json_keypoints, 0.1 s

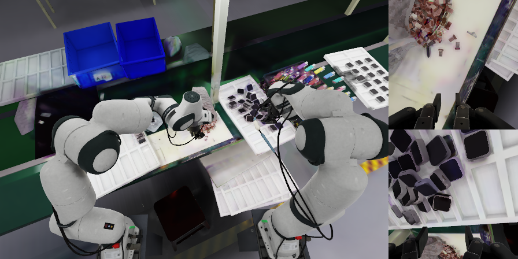R 563 -398 157, 29 35 -89, -95 -3 -32, 58. L 456 -2 143, 3 -2 -100, -72 -69 -1, 25. Camera -104 3 1147, 52 0 -86, -4 -100 -2
{"right": {"points": [528.0, -440.3, 264.0, 599.3, -396.5, 169.7, 525.9, -399.2, 144.8]}, "left": {"points": [452.5, 0.5, 262.8, 439.6, -17.0, 142.7, 471.8, 13.8, 143.0]}}

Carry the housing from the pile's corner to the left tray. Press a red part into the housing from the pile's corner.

{"right": {"points": [548.3, -432.6, 247.9, 619.5, -392.6, 151.6, 544.4, -386.9, 130.3]}, "left": {"points": [473.1, -29.6, 235.9, 456.6, -44.8, 116.0, 489.1, -14.9, 115.8]}}
